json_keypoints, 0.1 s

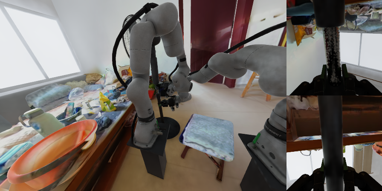R 399 337 366, -35 93 -13, -93 -36 0, 35. L 401 338 598, 37 93 -3, -93 37 1, 35. Camera -436 49 883, 81 45 -39, 40 -89 -20
{"right": {"points": [442.1, 225.5, 382.3, 425.3, 346.5, 366.4, 373.6, 326.6, 366.2]}, "left": {"points": [357.3, 226.8, 601.5, 375.9, 348.4, 597.9, 427.0, 328.2, 597.6]}}

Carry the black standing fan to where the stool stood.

{"right": {"points": [462.5, 240.5, 395.5, 429.9, 356.2, 388.6, 410.7, 349.0, 388.6]}, "left": {"points": [362.8, 217.6, 617.2, 393.0, 333.7, 627.6, 412.3, 326.9, 627.8]}}
